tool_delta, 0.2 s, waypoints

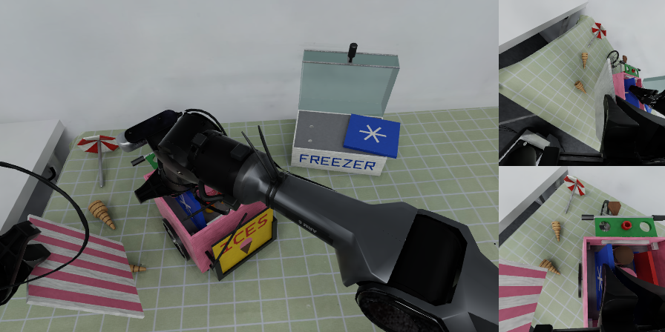R -149 444 357, -34 84 43, 79 0 61, 8. L -296 381 188, 3 72 69, 68 -53 51, 5. Camera 606, -3 75 66, 100 5 0

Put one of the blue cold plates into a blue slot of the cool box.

R481499518499493501498 L500500500500500500495
